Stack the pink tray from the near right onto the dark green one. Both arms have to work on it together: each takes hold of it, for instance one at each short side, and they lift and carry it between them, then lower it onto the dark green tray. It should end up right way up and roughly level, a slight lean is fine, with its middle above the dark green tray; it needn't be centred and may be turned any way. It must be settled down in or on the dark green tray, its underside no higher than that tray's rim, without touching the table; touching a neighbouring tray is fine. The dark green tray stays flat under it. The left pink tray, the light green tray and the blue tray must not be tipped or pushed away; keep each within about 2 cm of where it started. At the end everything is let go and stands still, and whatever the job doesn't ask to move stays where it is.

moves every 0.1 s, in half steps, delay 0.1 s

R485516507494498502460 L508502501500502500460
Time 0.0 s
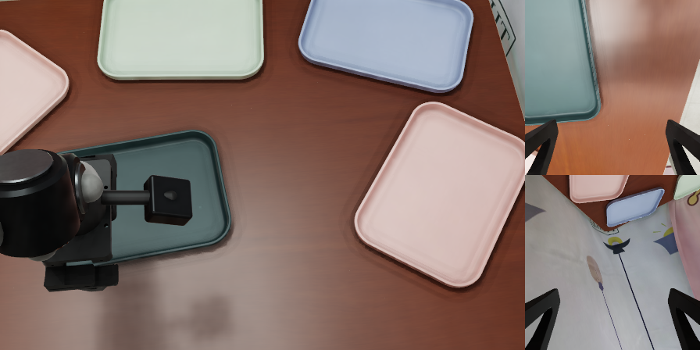C563 R570633309496562578409466523089e576644203 L456682323499600499510499401089e407595266

R469538511486498503460 L512508499500504502460
R451548516482496503460 L524512500500508504460
R452546520478498498477e571368472 L528514496500510504477
R460538519480496498493e585308467 L526510500500510504493e516494527
R449534514477490490500e600256510 L526512500500510504500e519492532
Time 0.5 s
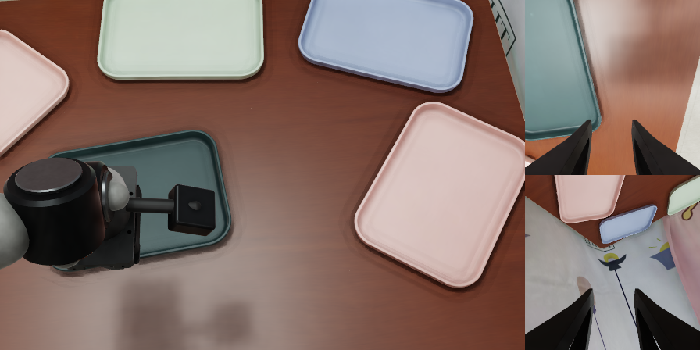C563 R561639314492569572410465525033e584632204 L462684323499600499504499400032e408597270

R438532517475488486500 L534512503504514504500
R430528516475484484500 L542512503506516504500
R432510519478482480500e537308639 L543518495504514504500
R436496521480482474500 L546520498506516504500
R451502512484488481500 L534516499506512504500
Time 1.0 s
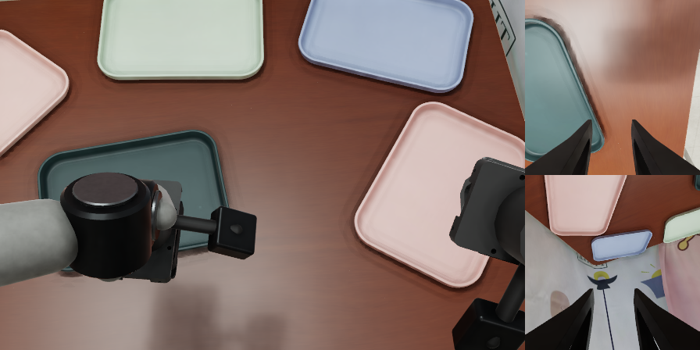C563 R546640321496579561404479520033e600582221 L472688321497600500492500400032e412599278

R462508501484488477500 L534516497506512504500e525504534
R465486515488486471500 L538518497508514505500e529506538
R462478523493480465500 L549520488504516502500
R472492518493482465500 L551518490506514502500
R482500519493480467500e453448562 L549520494508514505500
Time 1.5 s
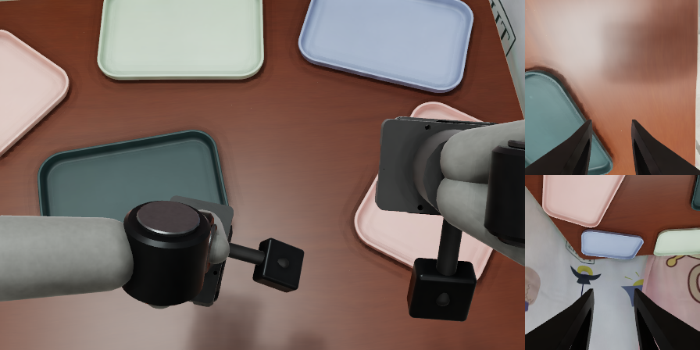C563 R535635326506582556400503507033e597562245 L483692318495600504480503402032e419603286

R488504521493480467500e449452556 L551522492508514505500
R494506528497478468500 L555522492506514502500
R496514530497476468500 L557520493506512502500
R511534535495476467500 L560518497506512502500
R519546540492474469500 L565518495504514502500
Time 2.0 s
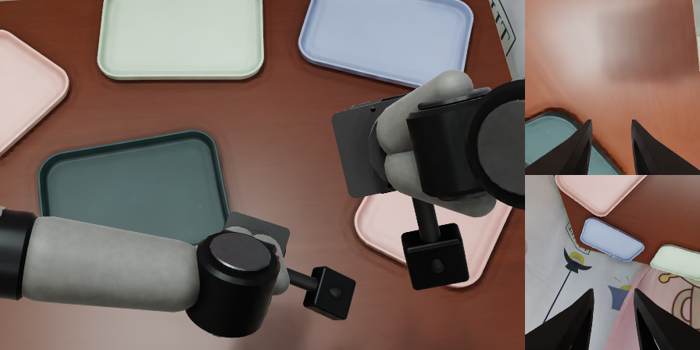C563 R532636333518580557405530488033e587554260 L496696316494599510469507405032e429609296

R523556540490476477500 L562514501502512502500e563516539
R523562540488476481500 L558512501502510504500
R524556530489482485500 L544508502502506504500
R524556530489484487500 L542504505502506504500
R529560533487484489500 L540506507500506504500
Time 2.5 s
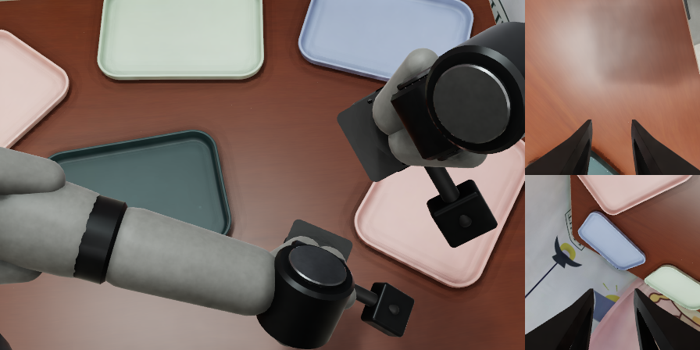C563 R536647345521580557418546466033e581555275 L511699316493599512460508409032e443614304

R535568537487482489500 L546504508500506504500
R523546516491490493500 L528502504
R523546516489490493500 L526502504500502502500
R528554526487486493500 L529502508498502504500
R537566539487486491500 L541500513498504504500
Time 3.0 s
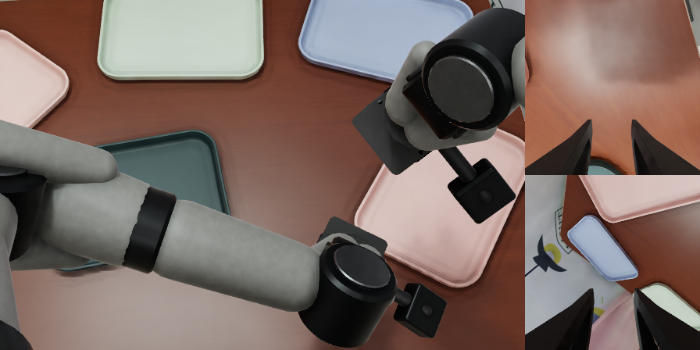C563 R541657352519582554425548454033e580559283 L519700317492599512457507410032e451615307

R525548514489492493500 L528498506
R525548514488492495500 L525498508
R530554525486486495500 L529498510498502504500
R541564535487486493500 L541496515e549486510
R527548512488492495500 L529496508
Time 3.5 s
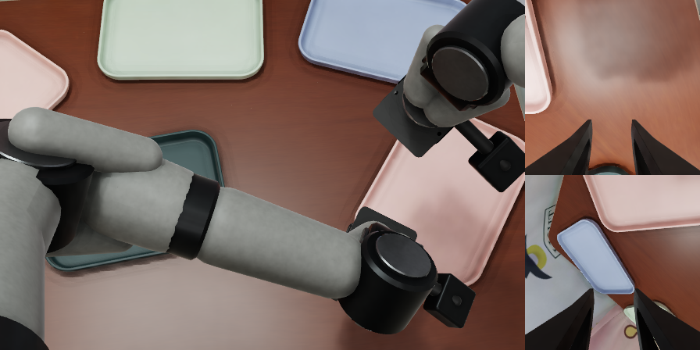C563 R546668361517585550433547443033e578565292 L527699320490599510455505411032e459615309

R525548514488492497500 L527496514502504502500
R532554525486488495500 L533496519
R543564536485488493500 L539494519498504504500
R527548510486494495500 L527494510
R525548512488492497500 L523494512
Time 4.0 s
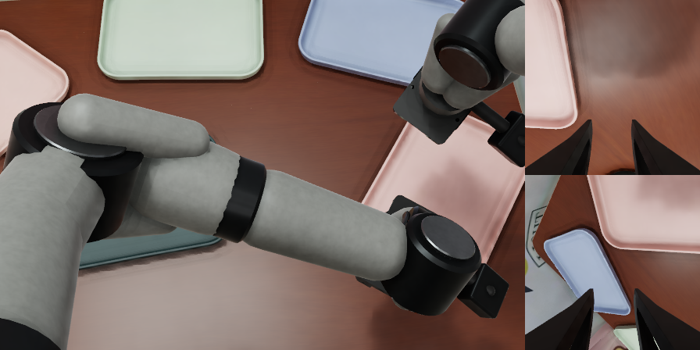C563 R553680369515589543440543433033e575573300 L536698323490599509452503412032e468612311

R530552521486488497500 L527496514498500504500
R538554529488490495500 L533494517
R527546514488492497500 L529494510498502502500
R519540512490494499500 L519496510
R519532512492494499500 L515496509
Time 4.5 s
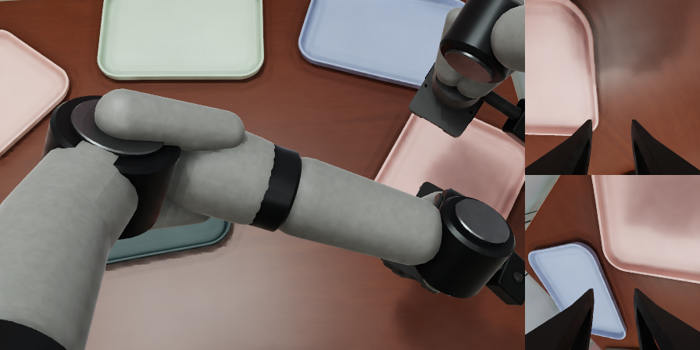C563 R558688375513592537447538425033e572580305 L541697326489599508451502413032e474611311

R519530510492496497500 L513496509500502502500
R516526505494496498500 L509498507
R514524503494496498500 L507498507
R514520501 L505498506
R514518501e506518504 L505498506
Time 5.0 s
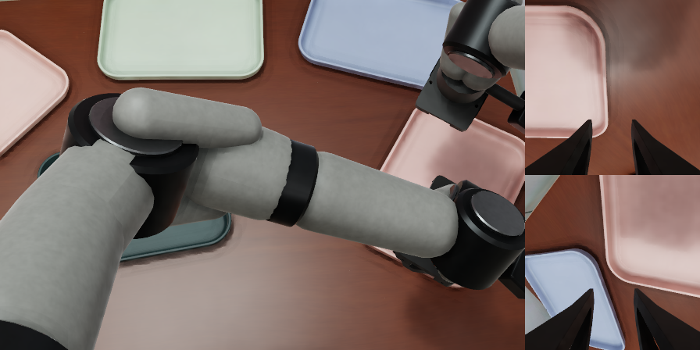C563 R560692378513593534450536421033e570585308 L544697327488599508450501413032e477610311

R512516499496498500500 L505498506498500502500
R514516497 L503498506
R520514500 L503496506
R514514499496500498500 L504498504
R510512497 L502498504
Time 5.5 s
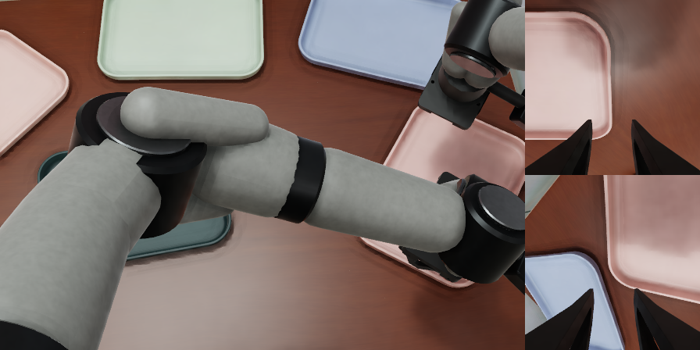C563 R561694380512594533452534420033e570588309 L546697328488599507450500414032e478610311

R508510497
R506510495
R508508495
R508506495
R508506495
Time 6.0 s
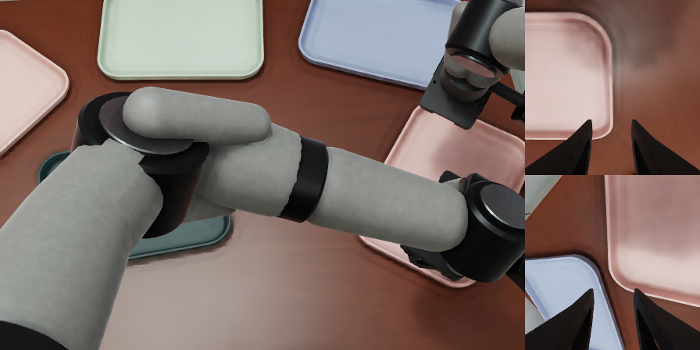C563 R562695380512594532452534419033e570588309 L546696328488599507450500413032e479610311

R508506497
R506504497
R504502498
hold
hold
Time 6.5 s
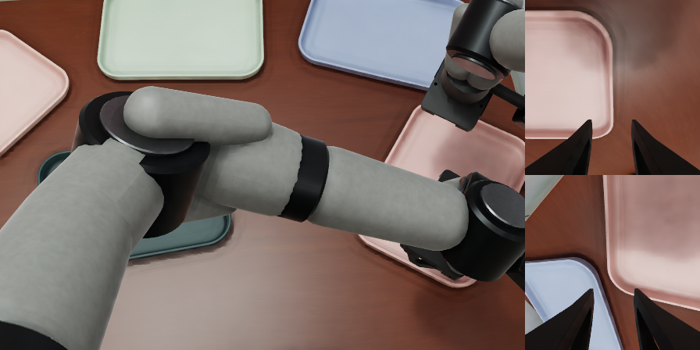C563 R562695380512594532452534419033e570589310 L546696328487599507450500413032e479610311

R511526507 L498526502
R519546514 L496546504
R513548509 L496548502
R500540506 L498540500
R495530512 L502532504
R497526512 L498534500
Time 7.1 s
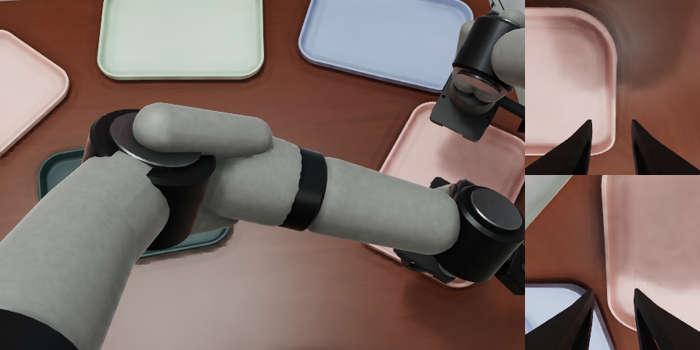C563 R567705381514594531452534419033e569596312 L545704329487599506451499413032e479615310

R497524510 L498528502
R496522506 L500522500
R494514505 L500518502
R494508505 L498516500
R494506505 L498514500
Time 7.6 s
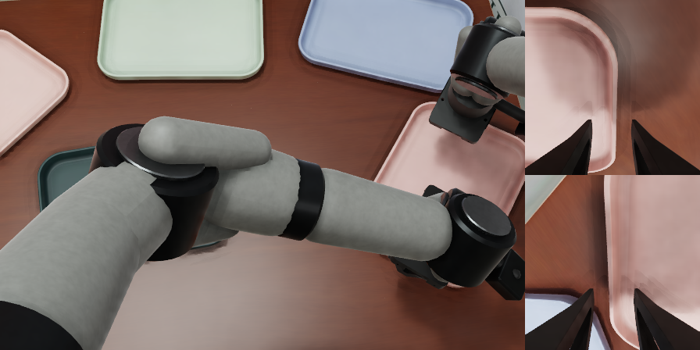C563 R568709383514594531452534419033e568601313 L545709330487599506451499413032e480618309

R494506505 L500514502
R494504503 L500512502
R494504503502500502494 L500508500502502500494
R494508503500500502494e486504503 L500504500502502500494
R496508504500500502488e486504503 L500504500502502500488
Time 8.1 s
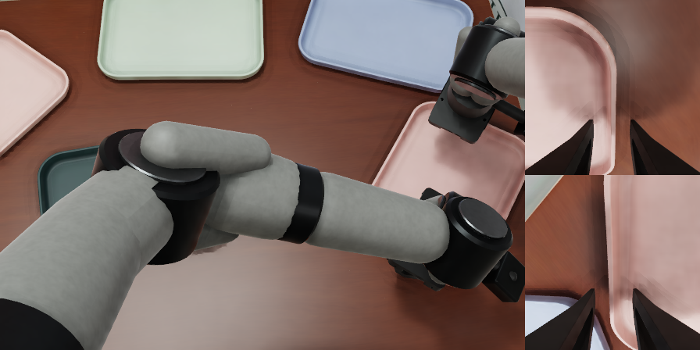C563 R568710384513594532452534419027e567602313 L544711330487599506451498413026e480619309

R492504501500500502488 L500504500502500500488
R492502499500500502488 L500504500502500500488
R494502500500500502490 L500504502502500498491
R494500500500500502492 L500502500502502500493
R494500502502500502494 L498502496500500500495
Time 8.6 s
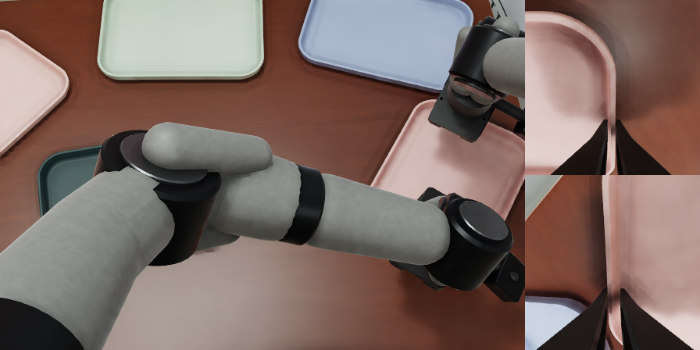C563 R568711384514594531452534419010e565603313 L545711330488599507450500413006e480619309

R496500502502500502495 L498502496498500500495
R496500500500500502495 L496504498498500500495
R494500500500500500504 L498502498500500500495
R496500502 L498502498500500500504
R496502500
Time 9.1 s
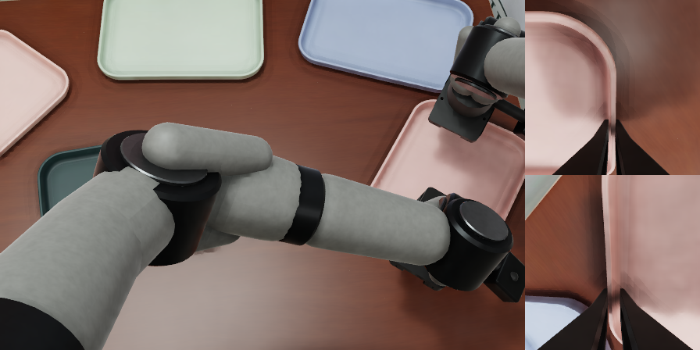C563 R568710384513594532452534419010e565602313 L545711330488599507450500413005e479619309

R496500500
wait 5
R494488500 L492488499
R490474497500502500500 L484474501500502500500
R478464496500508500500 L463462505500508500500
R474454500502514500500 L445456516502512500500
R480466504502510500500 L461464515502508500500
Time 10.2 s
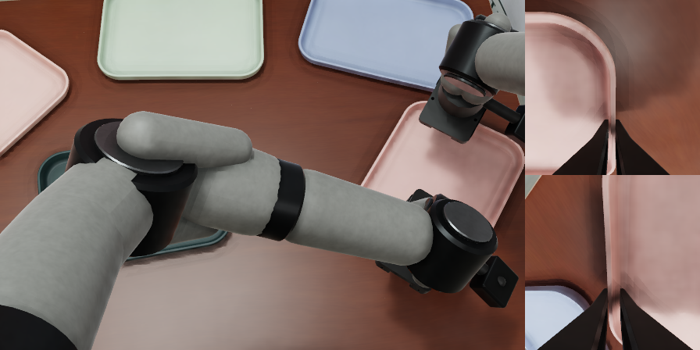C563 R564707382514594530449533420010e565599313 L539708329487599507447499415005e474616310

R476474504502510500500 L457472515502508498500
R474478498500514498500 L447472512500514498500
R458474501502514500500 L430472516502514498500
R471476508504508500500 L454478518504508500500
R474482502502510500500 L455482516502510500500
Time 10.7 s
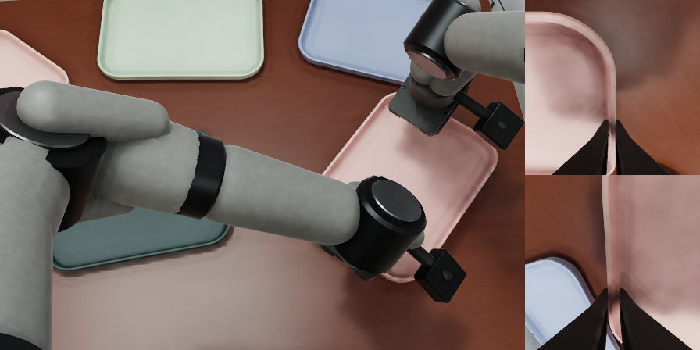C563 R555702381516594529442533426009e563595314 L525703330488599507440498420005e460607310

R472486494500514498500 L447480514502514498500
R454482498502514500500 L428478518504516498500
R470484504504508500500 L454482518504510498500
R474486502502510498500 L456482518504510498500
R472486496500516498500 L446482518504514498500
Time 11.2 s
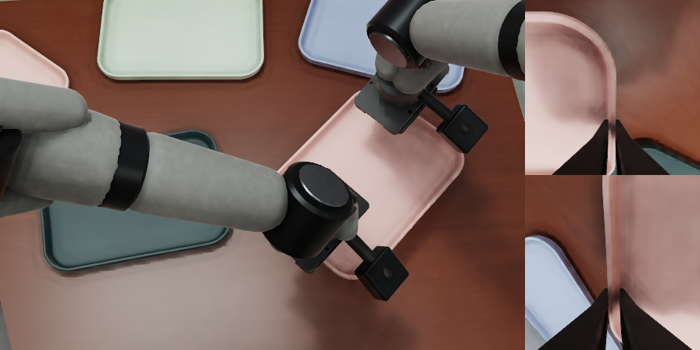C563 R546700379519594527435533431009e560594314 L512701331489599508432498426005e449599306

R452484498502516500500 L430480522504516498500
R470488502502510500500 L456484518504510498500
R472490500502510500500 L456484518504510498500
R470490496500514498500 L448484518504514498500
R452488496502516500500 L430480522506516498500
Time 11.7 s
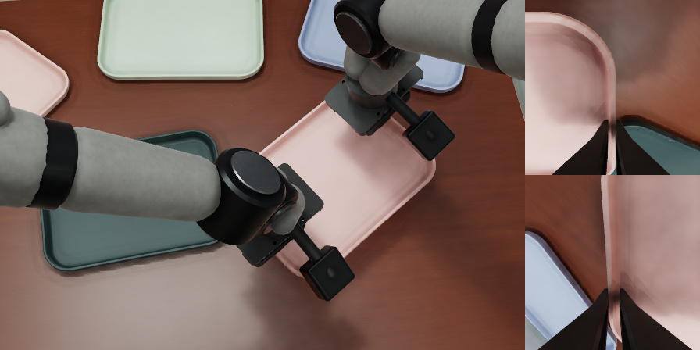C563 R537698377522594525428533439009e556594315 L498699333490599509425498434005e440593301

R468492497502510500500 L456484518504510498500
R472494498500510500500 L458484517504510498500
R468492495500514498500 L448486520504516498500
R448490494502516500500 L430484526506518498500
R466494499502510500500 L457486516502510500500
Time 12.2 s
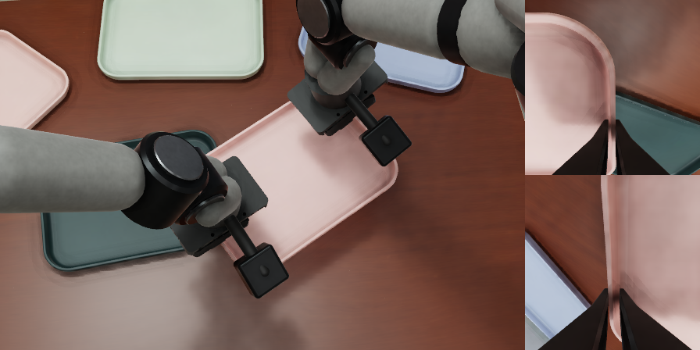C563 R525696375526594522421534448009e550594316 L481698336492599511417499444006e431586293

R470496498502510502500 L456486518504510500500
R464496495502516500500 L446486522504516498500e476488472
R448494494502518500500 L432484525504518498500e471486467
R460494501502510502500 L454488518502510500500
R468496499502512502500 L460488521504510498500
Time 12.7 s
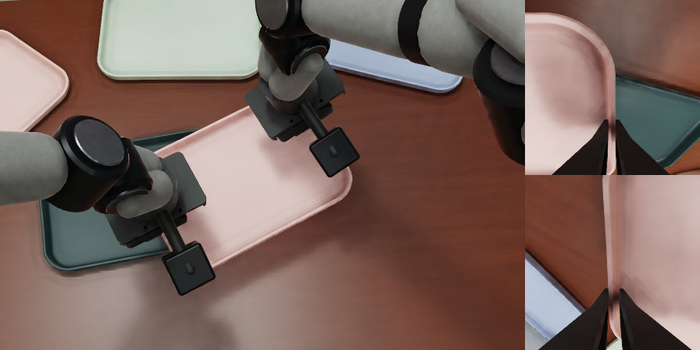C563 R515695372527594520417533455009e545595316 L468697337492599511413498451006e426583287

R464496495502516500500 L450488524504514496500
R442496493502518500500 L432486523504518498500
R460496499502510500500 L456486518504510500500
R462500495502512502500e488514503 L456488520504510500500
R460500493502516500500e486516503 L448490524504516498500
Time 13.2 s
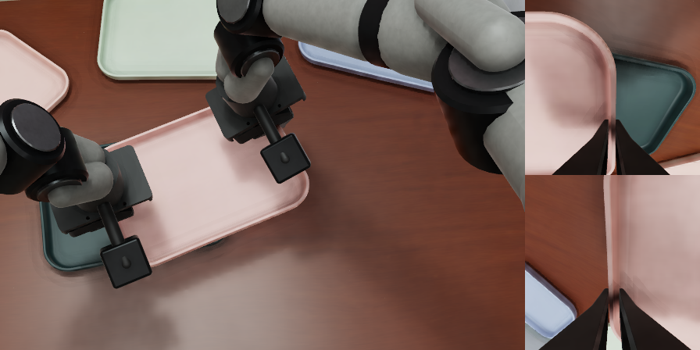C563 R505695369530594517413534465009e539597316 L454697340494599512408499461005e423582283

R445500489502520502500 L432490525502518498500
R464500493500512500500 L458490517502510498500
R468504495500510500500 L466492517504510498500
R472504498500512500500 L466494521504512498500
R462504493502512502500 L458494519502512498500
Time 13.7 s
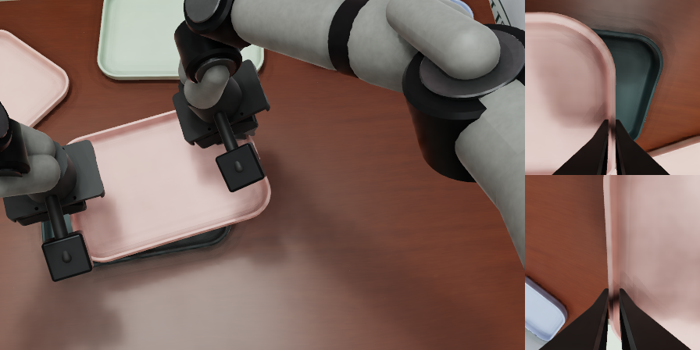C563 R495695367531594514410534474009e535600316 L441696342496599513404500471005e422582282

R472500496502512500500 L471494516502510498500
R486500501502508500500 L485492515502508498500
R488502501500508500500 L489492517502506498500
R490502503500508500500 L491494517504506498500
R490504503502506500500 L493494515504506498500
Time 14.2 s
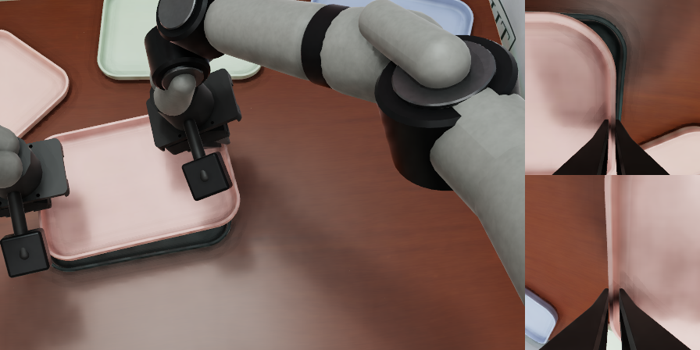C563 R488695364531594512408533479008e530602316 L433697344496599513403499476005e422583283

R494504502502506500500 L497494514
R498502504 L499494512
R498502504 L499494514502504498500
R494502503500506500500 L499494514
R496502504500506500500 L499492516502506498500
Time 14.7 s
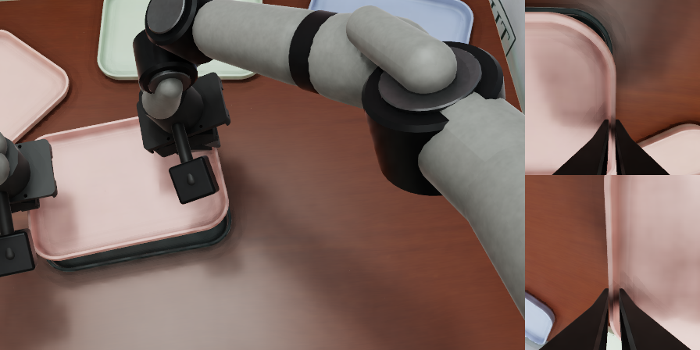C563 R485696364532594512408533481008e528603315 L430698344496599514402499478005e422584283

R500502504 L503492516
R505502506 L509492515
R505500506 L513492513
R507500509 L513492515
R507500509 L511492515
R507500509 L511490515
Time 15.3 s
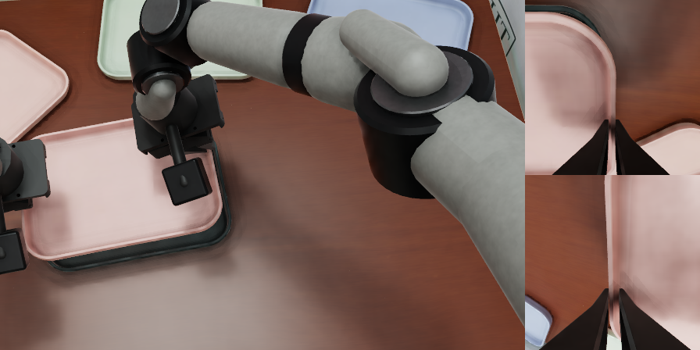C563 R484696363532594511407533482008e527603315 L428698344497599513402499480005e422584283

R505500506 L511492511
R504500504 L507494509
R504500502 L505496506
L504498502
hold
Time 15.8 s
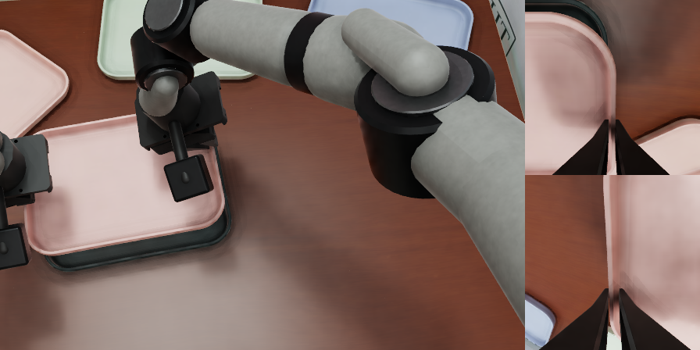C563 R485696364532594511407533484008e527604315 L429697346497599514402500480005e422584284

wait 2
R504518500 L504516502
R506532500 L508532501
R504536496 L508536501
R500530496 L502530498
R498524498 L498524500
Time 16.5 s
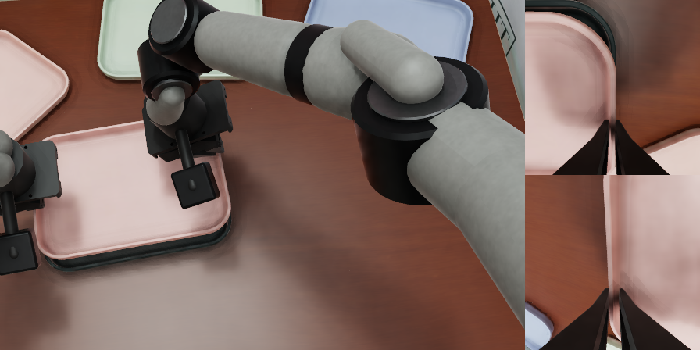C563 R487701364533594511408534484008e527606315 L431702346498599514402500481005e423587285

R496522498 L498522500
R498518498 L498518500
R496514498 L500514500
R496510498 L498510500
R496510498 L498510500
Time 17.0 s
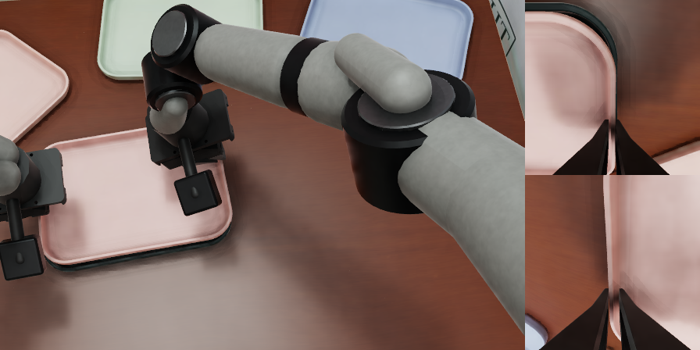C563 R487705364533594511408535484008e525609315 L431706346498599514402500481005e423590287

R496510500 L498510502
R496512500 L498512502
R496510498 L498512500
R496508496 L498510498
R498508494 L498508498
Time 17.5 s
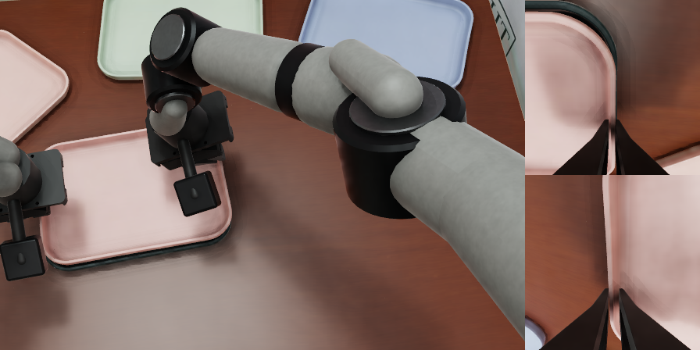C563 R487706365533594512408535484008e524610314 L431707346498599514402501481005e423591287

R498508494 L498508498
R498508496 L500508496
R500508496 L500508496
R498508494 L498508496
R497508494 L498508496
R498506496 L498508496
R498508494 L498508496
R498508494 L498508496
R498508494 L498508496
R498508494 L498508496
R498508494 L498508496
R498508494498502502514 L498508496500500502516
R498508494498502502512 L500508496500500502516
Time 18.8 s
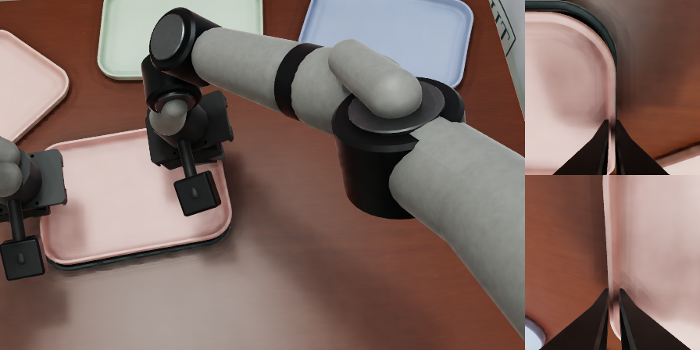C563 R487707365533594512408535484010e524610314 L431707347498599515402501480007e423591287

R500506496498500502509 L498506496498500502511
L492502495
L494500498
L496500498
R494482500500500500508 L494482496500500500507
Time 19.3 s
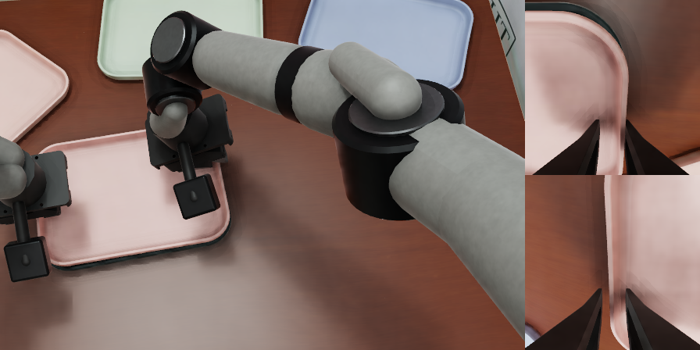C563 R486707364532594511407534484019e524610314 L432708347498599515402501481020e423591287

R488466497500500500508 L497464494500500500507
R480438494500500500518 L499436492500500500518
R482418503504502496514 L493416489502498502514
R484416505504502496513 L493414489502498502513
R492424505504502496506 L493420489500498500506
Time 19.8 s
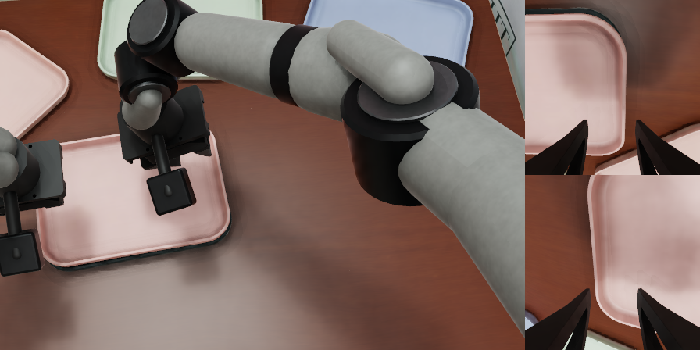C563 R479697361529595509406531482039e525605315 L433696345498599515402501482040e422584283

R500454506 L495454494
R503478508 L494482496
R507494507 L497498494
R508496505 L497500494
R510496503 L497500494
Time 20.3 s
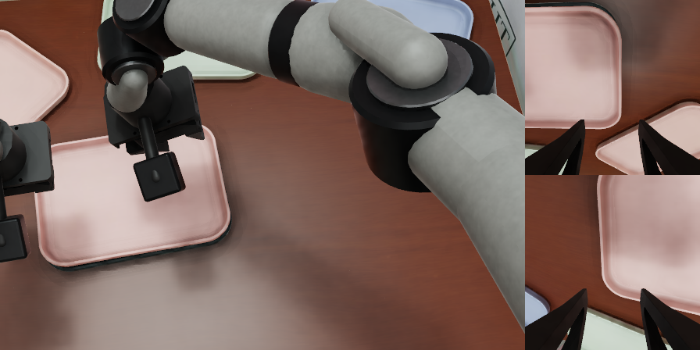C563 R477689361529595511407531482043e526599315 L432688345498599516402501483044e422578279

R510496503 L497500494
R506496504 L496500496
hold
hold
hold
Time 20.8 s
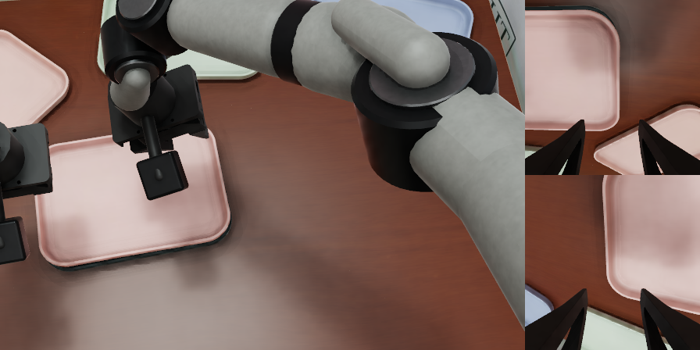C563 R479689361531595511407532484043e526599315 L432688344498599515402501482044e422578279

hold
hold
hold
hold
hold
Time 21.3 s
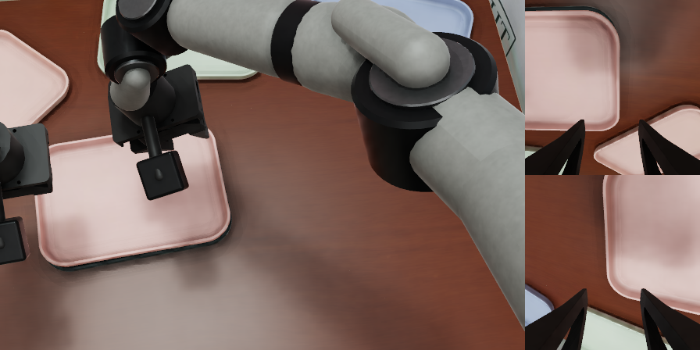C563 R479689361531594511407532484043e526599315 L432688344498599515402501482044e422578279

hold
hold
hold
hold
hold
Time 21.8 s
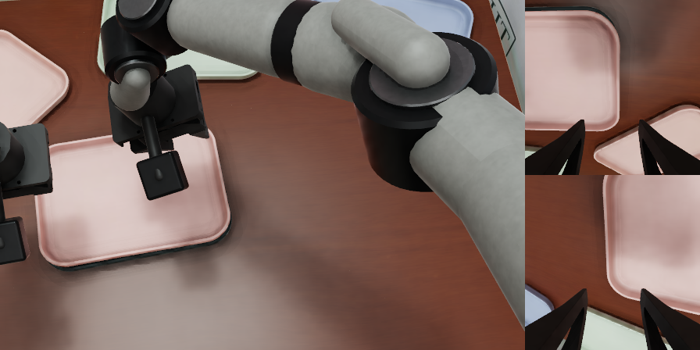C563 R479689361531594511407532484043e526599315 L432688344498599515402501482044e422578279

done
